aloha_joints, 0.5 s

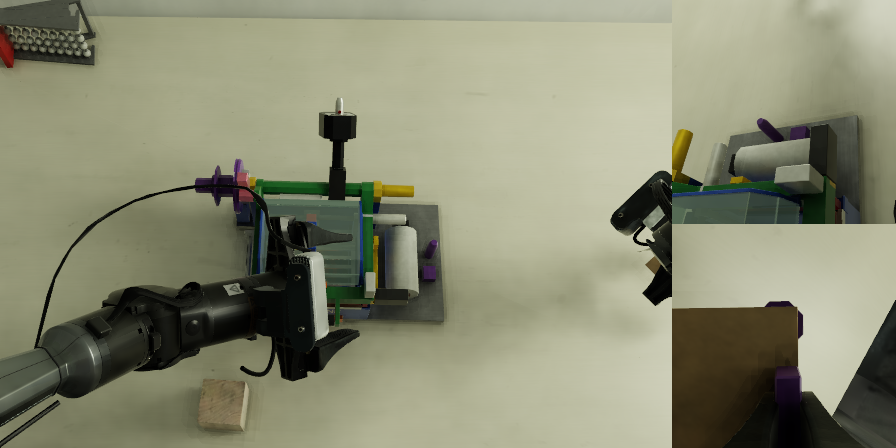R joints -8 92 -47 -56 38 -6, 315 -467 117, 29 -57 -77, 50 -59 63, 10. L joints -44 91 -38 56 -27 -7, 246 -29 156, 36 -80 -49, -87 -10 -48, 99. Camera 3 2 849, 42 -3 -91, 0 -100 4
[-0.768, 1.591, -0.671, 0.973, -0.477, -0.126, 0.99, -0.141, 1.600, -0.819, -0.971, 0.657, -0.098, 0.10]

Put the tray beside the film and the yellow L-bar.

[-0.768, 1.591, -0.671, 0.973, -0.477, -0.126, 1.00, -0.014, 1.584, -0.935, -0.627, 0.727, -0.256, 0.00]
